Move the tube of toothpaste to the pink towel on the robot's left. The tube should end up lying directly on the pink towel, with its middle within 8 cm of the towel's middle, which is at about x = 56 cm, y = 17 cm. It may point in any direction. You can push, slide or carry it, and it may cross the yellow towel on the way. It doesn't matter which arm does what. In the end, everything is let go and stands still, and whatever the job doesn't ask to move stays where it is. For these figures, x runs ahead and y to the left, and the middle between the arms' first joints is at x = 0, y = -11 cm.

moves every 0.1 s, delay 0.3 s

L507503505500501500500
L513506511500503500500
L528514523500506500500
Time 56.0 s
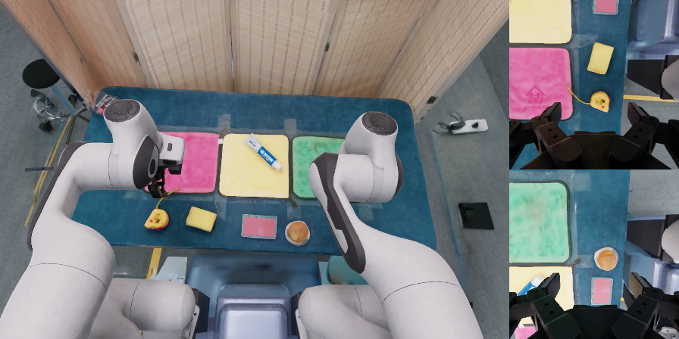C563 R564712338498600499496499400085e563627221 L441710344503600499498499400085e436625228

L537519532500508500500
L546523539500511500500
L548523541500512500500
L549522541500514500500
L549522541500515500500
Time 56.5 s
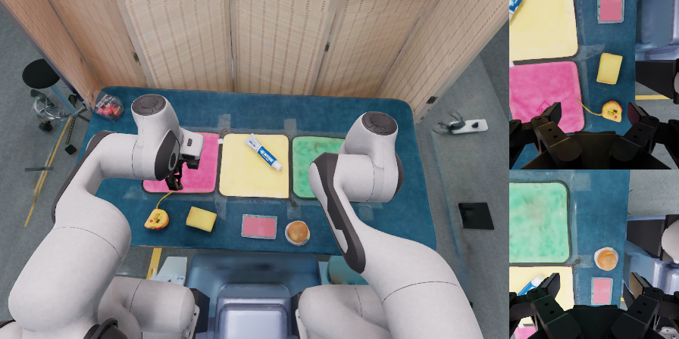C563 R564712338498600499496499400085e563627221 L454717354502600499487499401085e436621240

L548522541501516500500
L547523542501516501500
L547523541500516501500
L548523542500516501500
L547525542500515500500
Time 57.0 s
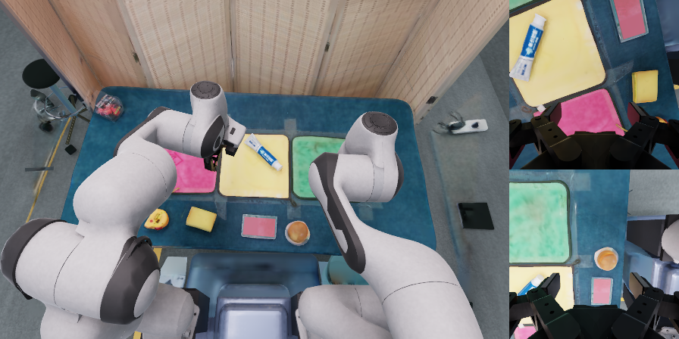C563 R564712338498600499496499400085e563627221 L480729375502600499460500408085e443619272

L546527541500515500500
L544532539500513501500
L543536539501511501500
L533539529501509501500
L524540523500507500500
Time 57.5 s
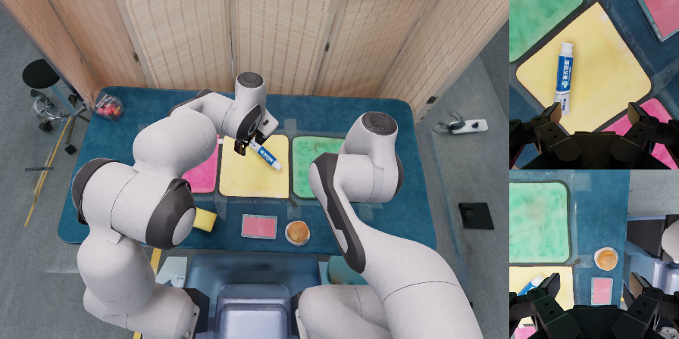C563 R564712338498600499496499400085e563627221 L505743396501600499435500424085e453630300

L510529512500504500500
L505520507
L501507501
hold
hold
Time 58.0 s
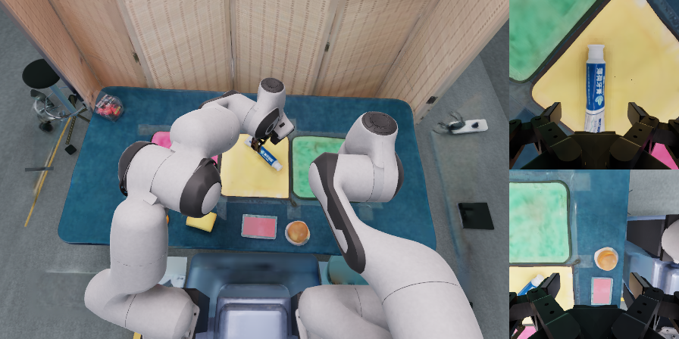C563 R564712338498600499496499400085e563627221 L518762407500600499426500433085e461645317

hold
hold
hold
hold
hold
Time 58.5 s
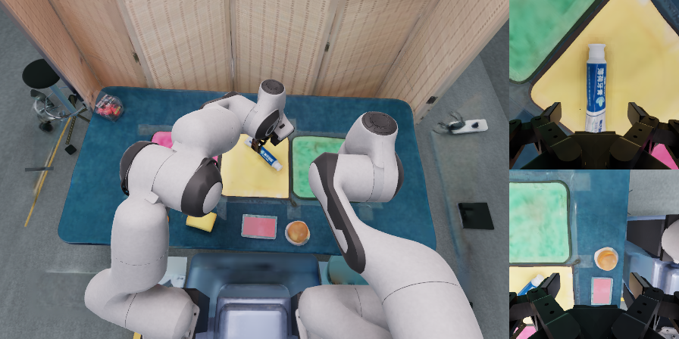C563 R564712338498600499496499400085e563627221 L518763407500600500426500433085e462646318

L499508500
L498517499
L498532499
L498539499
L500532500
L500521501
L501509501
L500507501
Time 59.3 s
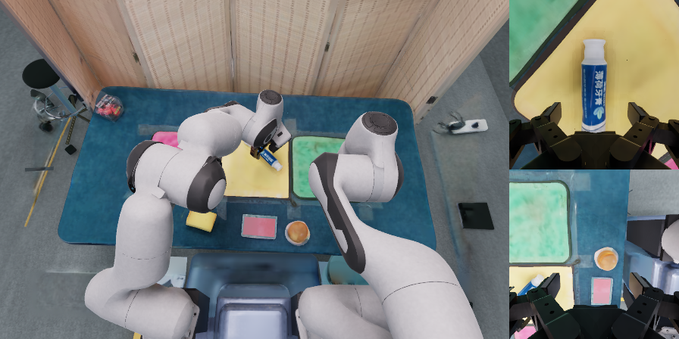C563 R564712338498600499496499400085e563627221 L517776406500600499426500433085e463650321

L501505501
L500503501
hold
hold
hold
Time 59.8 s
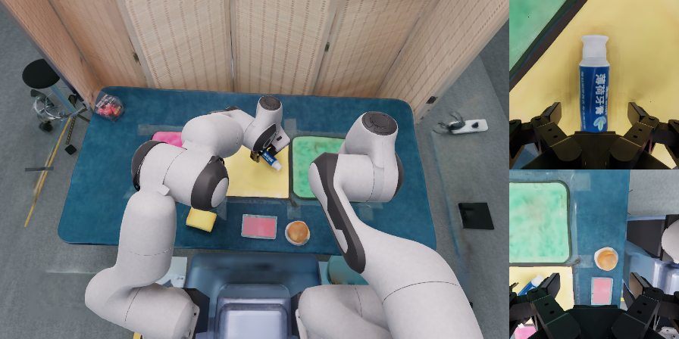C563 R564712338498600499496499400085e563627221 L517781407500600500426500433085e464654323

L500500500500500500460
L500500500500500500460
L500500500500500500460
L500499500500500500460
L500499500500500500460
L500499500500500500460
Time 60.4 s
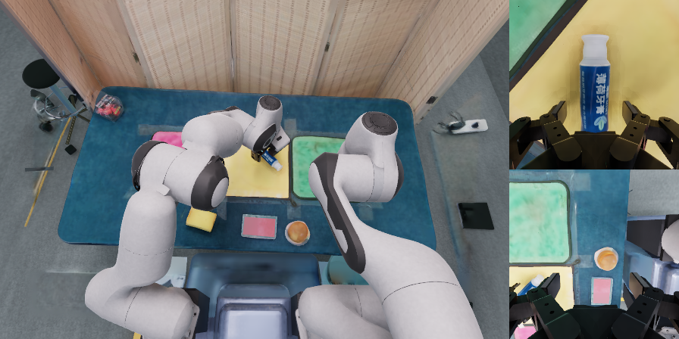C563 R564712338498600499496499400085e563627221 L517781407500600500426500433066e464654324

L500499500500500500460
L500499500500500500464
L500499500500500500464
L500499500500500500464
L500491500
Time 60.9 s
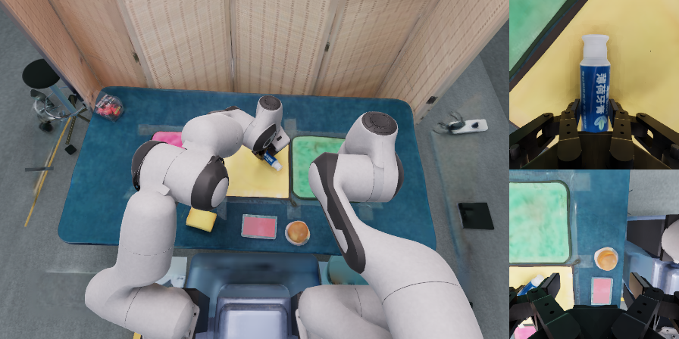C563 R564712338498600499496499400085e563627221 L517781407500600500426500433035e464653323

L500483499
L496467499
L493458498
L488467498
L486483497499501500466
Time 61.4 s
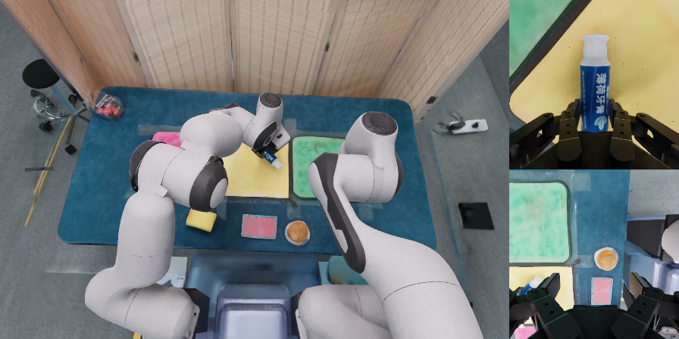C563 R564712338498600499496499400085e563627221 L517776407500600500426500433035e463651322

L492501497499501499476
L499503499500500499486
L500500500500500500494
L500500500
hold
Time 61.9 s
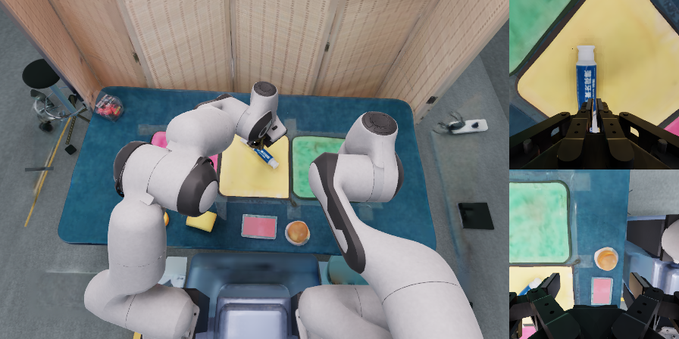C563 R564712338498600499496499400085e563627221 L512765407499600500426499433003e459644317

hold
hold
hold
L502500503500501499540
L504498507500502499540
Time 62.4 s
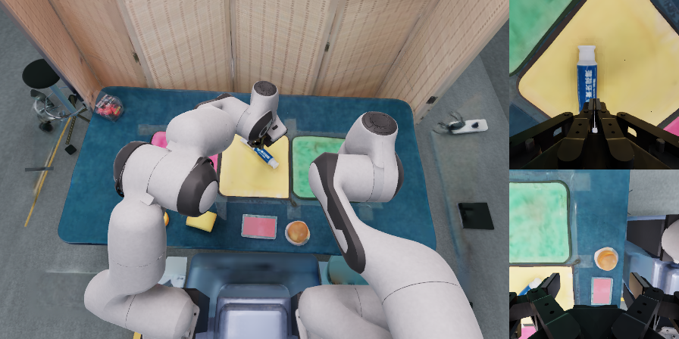C563 R564712338498600499496499400085e563627221 L512764407499600500426499433001e460644317

L505498508500502499540
L505498507499502499540
L503499504499501499540
L502499501500500499540
L501500499500500499540
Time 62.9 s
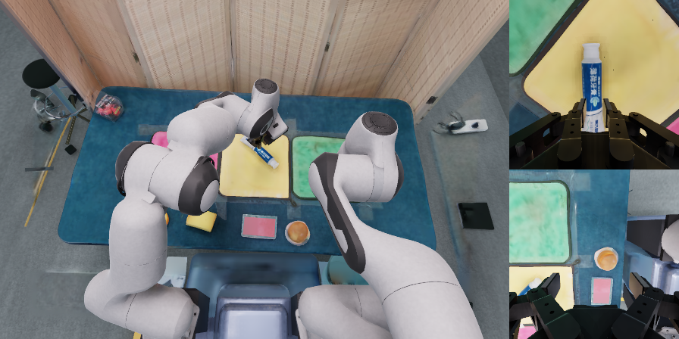C563 R564712338498600499496499400085e563627221 L513764409500600500424500435028e460645318

L501500499500500499534
L500500500500500500524
L500500500500500500515
L500500499500500500506
hold
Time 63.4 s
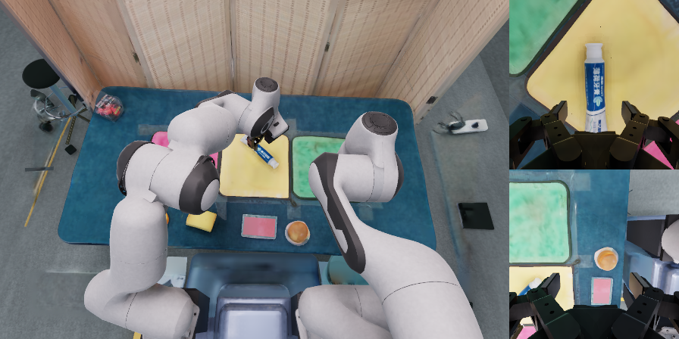C563 R564712338498600499496499400085e563627221 L514764410500600500424500435074e460646319

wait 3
L500509500
L500517500
L500531500500498500500
L500538501
L500531501
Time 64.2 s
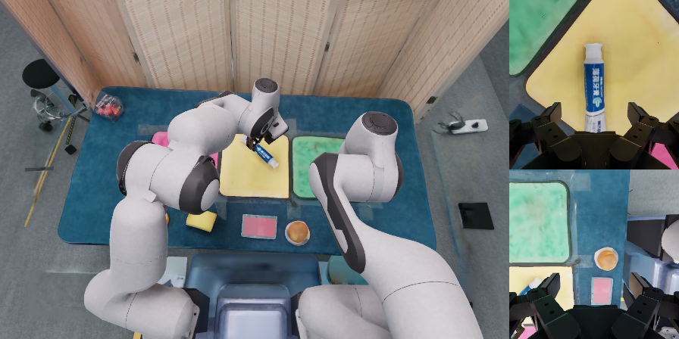C563 R564712338498600499496499400085e563627221 L514765409500600500424500435085e460647319

L501521502
L500509503
L500508502
L500506502
L500502502
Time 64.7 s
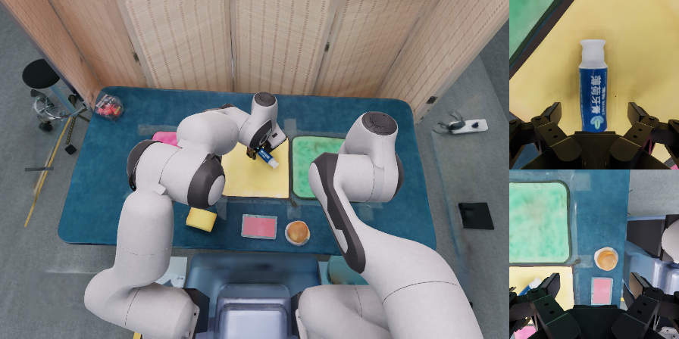C563 R564712338498600499496499400085e563627221 L514780409501600499425500434085e462653324

L500499502
hold
hold
hold
hold
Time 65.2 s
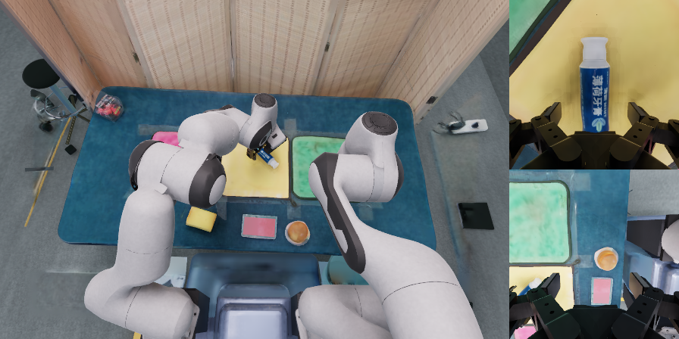C563 R564712338498600499496499400085e563627221 L514781409501600500425500434085e462654325

hold
L500500500500499500460
L500500500500499500460
L500500500500500500460
L500500500500500500460
L500500500500500500460
L500499500500500500460
L500499500500500500460
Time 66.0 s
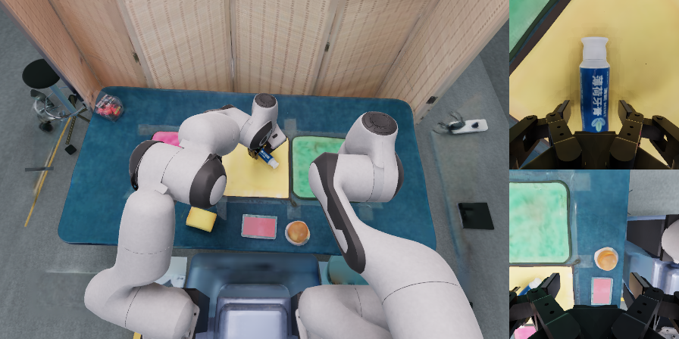C563 R564712338498600499496499400085e563627221 L514781409500600500425500433056e463654324

L500500500500500500464
L500500500500500500464
L500499500500500500464
L500491500
L500483500
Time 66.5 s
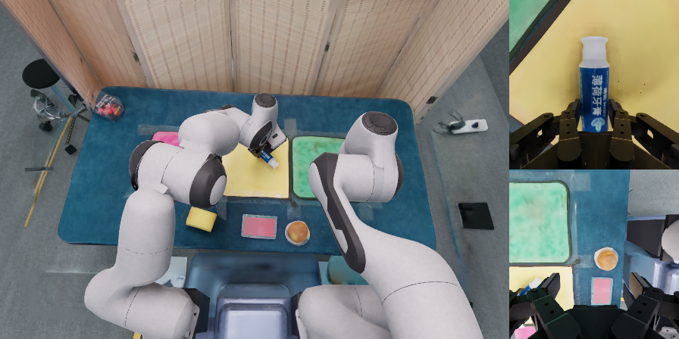C563 R564712338498600499496499400085e563627221 L514781409500600500425500433035e463654324

L496467499
L492457497
L487466497
L485481497
L493499497
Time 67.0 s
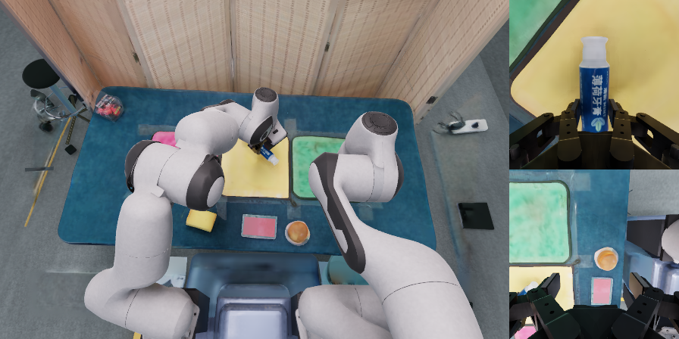C563 R564712338498600499496499400085e563627221 L513772410500600500425500433035e461650322

L499502498
L503499499
hold
hold
hold
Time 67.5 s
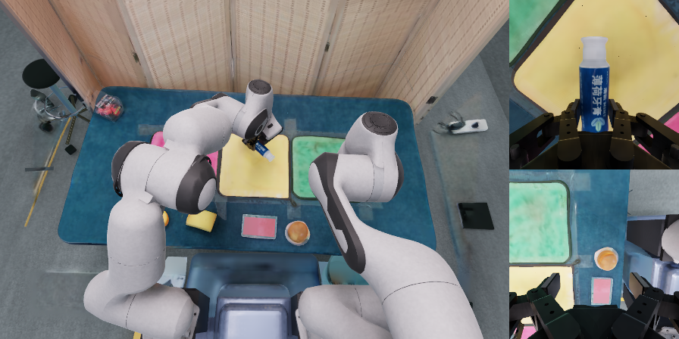C563 R564712338498600499496499400085e563627221 L509765409500600500425500434035e458644318

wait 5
L492499499
L484497498
L466495495
L455494493
L443496491
L439496490
L438498490
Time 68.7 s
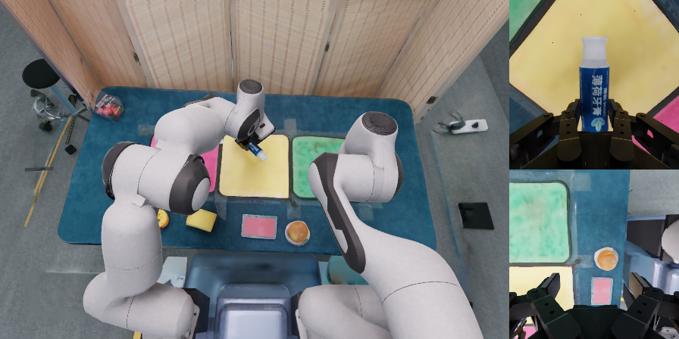C563 R564712338498600499496499400085e563627221 L499764407500600500426500433035e454641316

L438498490
L439502490
L439505490
L443515491
L446523492
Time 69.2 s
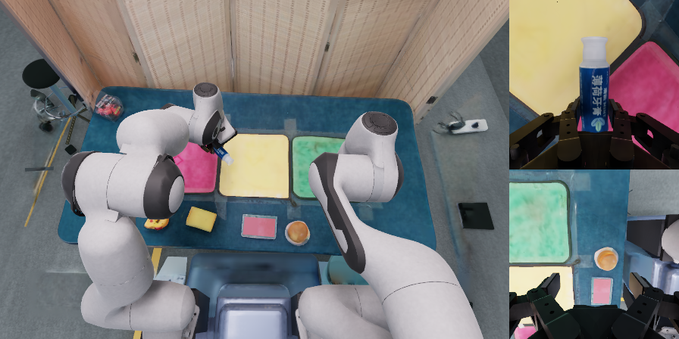C563 R564712338498600499496499400085e563627221 L466762402500600500426500433035e443633309

L461530495
L473530498
L488524500
L492518500
L494513501
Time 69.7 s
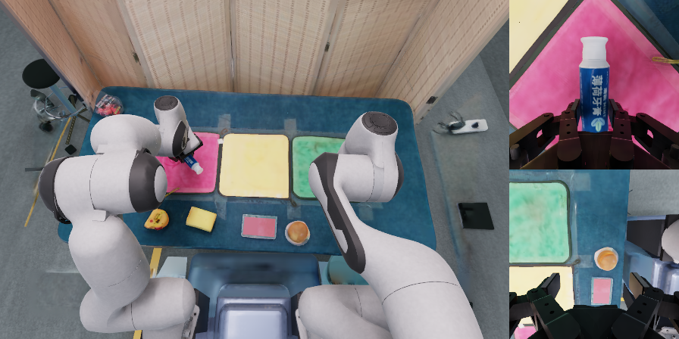C563 R564712338498600499496499400085e563627221 L439772397500600500426500433035e435633309

L495511501
L497508502
L498505502
L498502502
L498502501
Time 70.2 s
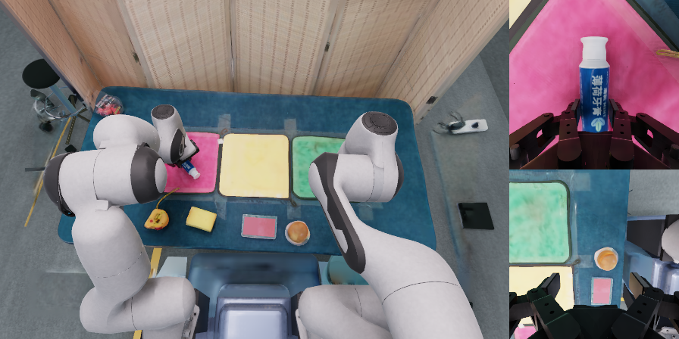C563 R564712338498600499496499400085e563627221 L435781397501600500426500433035e434637314

L498502501
L498502501
L499502501
L499502501
L500502500
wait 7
L500502500500500500540
L500501500500500500540
L500501500500500500540
L501499501500500500540
L501491500500500500531
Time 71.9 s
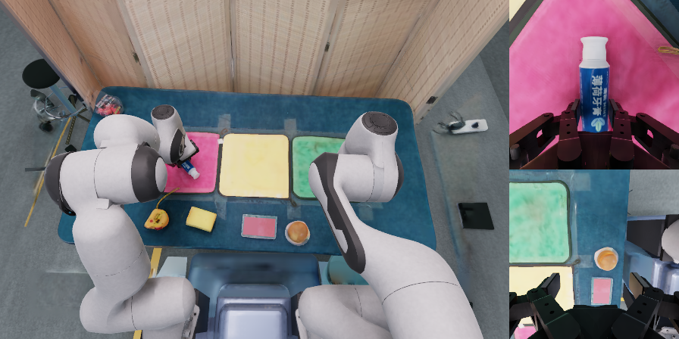C563 R564712338498600499496499400085e563627221 L435782397500600500425500433040e434638314

L500487499500500500522
L500473497500500500513
L500463496
L501451489
L501447483
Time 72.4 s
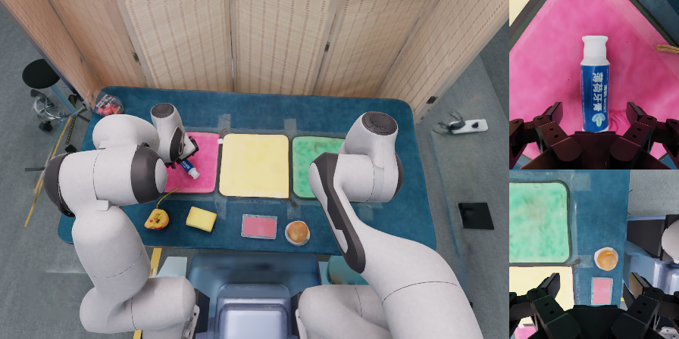C563 R564712338498600499496499400085e563627221 L435778398500600500425500434083e434636312

L501455477
L501464477
L501479483
L501486489
L501495495
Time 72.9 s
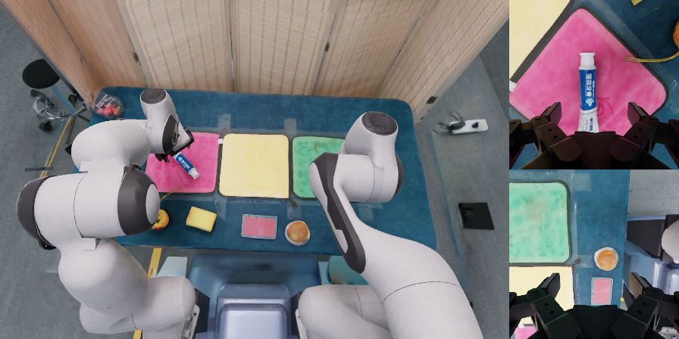C563 R564712338498600499496499400085e563627221 L435754391500600500425500434085e436625295

L501499497
L501500498
hold
hold
hold
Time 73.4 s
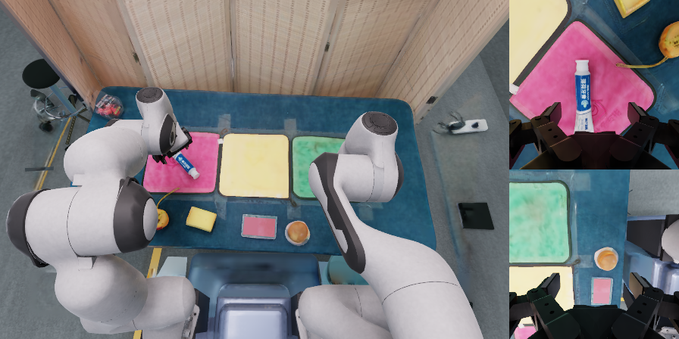C563 R564712338498600499496499400085e563627221 L435749388500600500425500434085e436622288

hold
hold
hold
hold
hold
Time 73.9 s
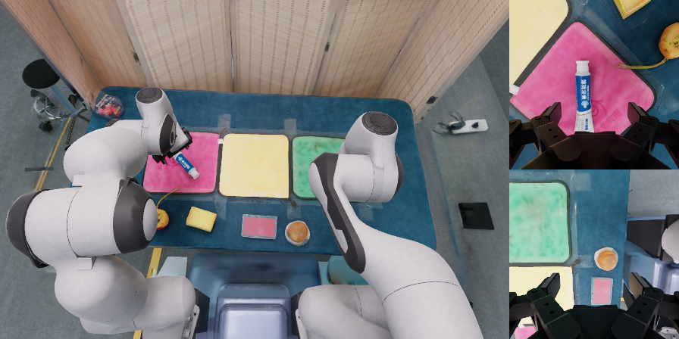C563 R564712338498600499496499400085e563627221 L435749387500600500425500434085e436622288

hold
hold
hold
hold
hold
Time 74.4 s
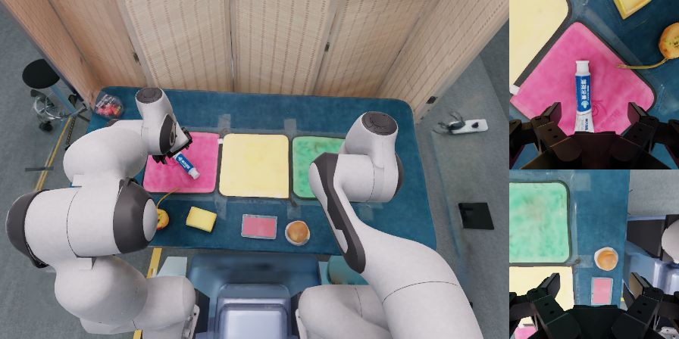C563 R564712338498600499496499400085e563627221 L435749387500600500425500434085e437622288

hold
hold
hold
hold
hold
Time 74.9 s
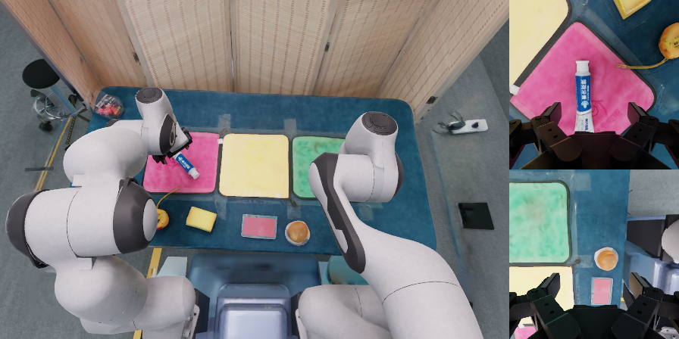C563 R564712338498600499496499400085e563627221 L435749387500600500425500434085e437622288

done
